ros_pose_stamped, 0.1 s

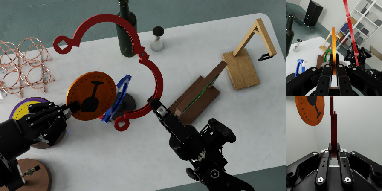R 366 -15 410, 61 49 62, -58 -24 78, 13. L 381 162 417, 42 -89 -17, -72 -44 53, 7. Camera 202 34 1011, 29 -4 -96, -14 -99 0
right_pose: {position: {x: 0.3662, y: -0.0151, z: 0.4102}, orientation: {x: 0.155, y: 0.410, z: 0.774, w: 0.458}}
right_gripper: {position: 0.0134}
left_pose: {position: {x: 0.3813, y: 0.1616, z: 0.4169}, orientation: {x: 0.735, y: -0.213, z: 0.424, w: 0.485}}
left_gripper: {position: 0.0069}

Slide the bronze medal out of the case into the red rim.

right_pose: {position: {x: 0.3661, y: -0.0152, z: 0.4105}, orientation: {x: 0.154, y: 0.409, z: 0.774, w: 0.458}}
right_gripper: {position: 0.0000}
left_pose: {position: {x: 0.3873, y: 0.1469, z: 0.4473}, orientation: {x: 0.719, y: -0.175, z: 0.391, w: 0.548}}
left_gripper: {position: 0.0000}
